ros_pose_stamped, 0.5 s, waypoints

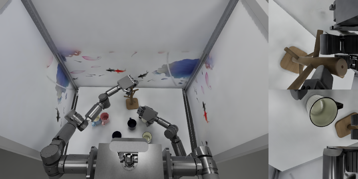R 438 -134 166, 34 -22 -92, -84 -52 -19, 102, tips -59 -38 150, -92 -154 147, -68 -174 144, -6 -90 64. L 635 10 286, 0 -13 -99, 89 -45 5, 0, tips -57 96 113, -59 120 117, -22 94 84, -11 105 32. Camera -106 -17 1418, 54 0 -84, 2 -100 1
right_pose: {position: {x: 0.4383, y: -0.1341, z: 0.1658}, orientation: {x: 0.846, y: -0.492, z: 0.206, w: 0.009}}
right_gripper: {position: 0.1016}
right_thumb: {thumb_x: -0.0590, thumb_y: -0.0384, thumb_z: 0.1497}
right_index: {index_x: -0.0919, index_y: -0.1538, index_z: 0.1473}
right_middle: {middle_x: -0.0677, middle_y: -0.1736, middle_z: 0.1442}
right_ring: {ring_x: -0.0056, ring_y: -0.0901, ring_z: 0.0645}
left_pose: {position: {x: 0.6346, y: 0.0100, z: 0.2861}, orientation: {x: 0.850, y: 0.523, z: -0.035, w: 0.053}}
left_gripper: {position: 0.0000}
left_thumb: {thumb_x: -0.0566, thumb_y: 0.0958, thumb_z: 0.1127}
left_index: {index_x: -0.0586, index_y: 0.1203, index_z: 0.1170}
left_middle: {middle_x: -0.0218, middle_y: 0.0936, middle_z: 0.0841}
left_ring: {ring_x: -0.0111, ring_y: 0.1049, ring_z: 0.0321}

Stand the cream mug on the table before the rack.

right_pose: {position: {x: 0.4375, y: -0.1331, z: 0.1701}, orientation: {x: 0.846, y: -0.492, z: 0.207, w: 0.007}}
right_gripper: {position: 0.1042}
right_thumb: {thumb_x: -0.0590, thumb_y: -0.0388, thumb_z: 0.1496}
right_index: {index_x: -0.0915, index_y: -0.1531, index_z: 0.1473}
right_middle: {middle_x: -0.0672, middle_y: -0.1729, middle_z: 0.1443}
right_ring: {ring_x: -0.0055, ring_y: -0.0902, ring_z: 0.0648}
left_thumb: {thumb_x: -0.0566, thumb_y: 0.0957, thumb_z: 0.1129}
left_index: {index_x: -0.0583, index_y: 0.1195, index_z: 0.1166}
left_middle: {middle_x: -0.0217, middle_y: 0.0932, middle_z: 0.0834}
left_ring: {ring_x: -0.0111, ring_y: 0.1049, ring_z: 0.0323}
